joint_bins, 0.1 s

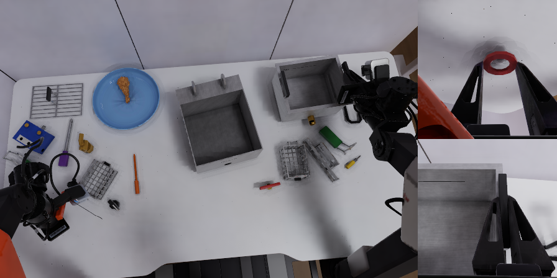R joints -10 109 -62 -24 12 -5, 502 -378 140, 90 5 -43, 6 -100 0, 8. L joints 13 100 -56 47 13 70, 205 421 26, -16 21 -96, -82 -57 2, 32. Camera 168 20 837, 27 -3 -96, -10 -100 0

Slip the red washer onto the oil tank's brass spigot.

128 128 128 128 128 128 0 128 127 126 130 128 128 0
